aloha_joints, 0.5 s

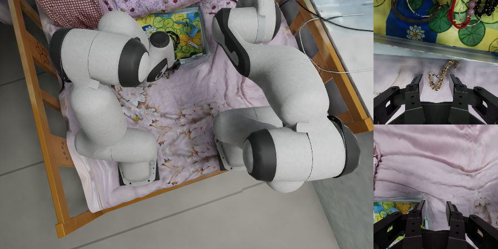R joints -3 -34 -2 -159 -1 125 43, 340 -249 274, 0 0 -100, -100 4 0, 34. L joints -14 17 -9 -156 21 172 -97, 340 40 26, 0 0 -100, 16 -99 0, 42. Camera -102 9 1214, 15 -2 -99, -14 -99 0
[-0.242, 0.300, -0.160, -2.719, 0.361, 3.006, -1.698, 0.49, -0.060, -0.590, -0.030, -2.777, -0.018, 2.184, 0.753, 0.40]

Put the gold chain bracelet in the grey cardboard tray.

[-0.242, 0.300, -0.160, -2.719, 0.361, 3.006, -1.698, 0.00, -0.060, -0.590, -0.030, -2.777, -0.018, 2.184, 0.753, 0.40]
